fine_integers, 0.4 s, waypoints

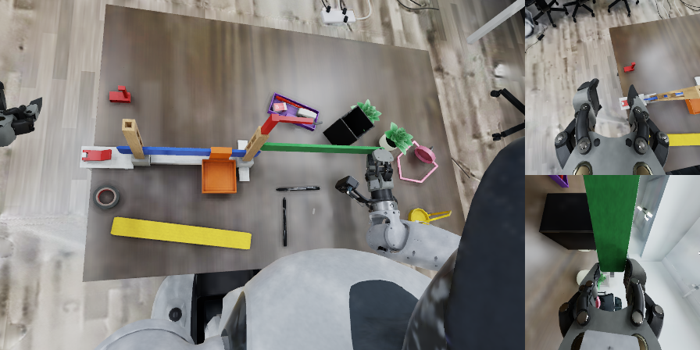R 395 -354 132, 100 0 0, 0 1 100, 44. L 434 490 270, 82 -16 -56, -19 -98 0, 47. Camera 141 208 875, 24 -26 -94, -6 -96 26
39480,-35412,13166,12059,12133,12030,4363,43369,49043,27046,26837,-2514,14308,4690

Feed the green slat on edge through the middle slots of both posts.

39406,-35302,12913,12070,12137,12008,0,43372,49037,27047,26853,-2496,14299,4694
